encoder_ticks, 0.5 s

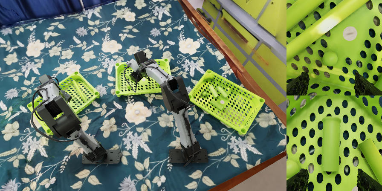R joints 27 132 107 -35 -12 -20, 484 56 63, 34 39 -85, 77 -64 1, 56. L joints 38 102 72 -49 -4 -22, 279 464 76, 11 17 -98, 87 -50 2, 55. Camera -154 -15 966, 48 2 -88, 0 -100 -2
2358,3546,3261,1645,1914,1815,56,2482,3204,2869,1488,2004,1797,55

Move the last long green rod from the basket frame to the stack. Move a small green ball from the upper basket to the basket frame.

2363,3542,3262,1660,1904,1819,57,2480,3208,2868,1482,2002,1797,55
